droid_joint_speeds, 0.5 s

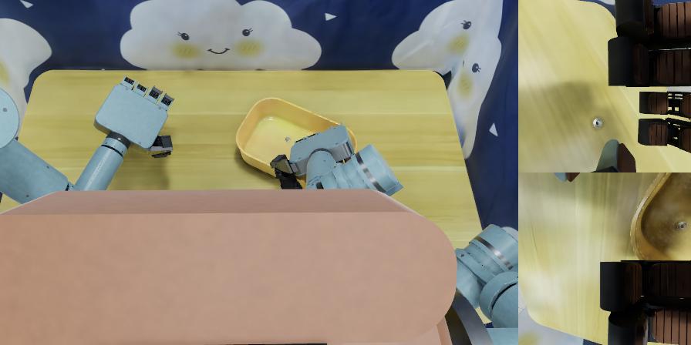R joints 135 -100 -130 -86 -16 93 15, 359 -148 66, -57 -30 -76, -78 47 40, 144, tips -78 -43 124, -125 -203 92, -100 -217 86, -14 -81 61, 5 -92 53. L joints -9 107 -125 101 -3 -91 59, 497 195 79, 16 31 -94, 99 -2 16, 20, tips -72 82 100, -70 109 105, -48 122 106, -12 82 61, 8 92 53. Camera 8 -14 846, 44 -2 -90, -1 -100 1

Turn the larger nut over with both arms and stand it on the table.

[-0.01, 0.05, 0.02, -0.04, 0.03, 0.00, -0.02, 0.00, 0.000, 0.000, 0.000, 0.000, 0.000, 0.000, 0.000, 0.000, 0.000, 0.000, 0.000, 0.000, 0.000, 0.000, 0.000, 0.00, 0.00, 0.00, 0.00, 0.00, 0.00, 0.00, 0.85, 0.000, 0.000, 0.000, 0.000, 0.000, 0.000, 0.000, 0.000, 0.000, 0.000, 0.000, 0.000, 0.000, 0.000, 0.000]
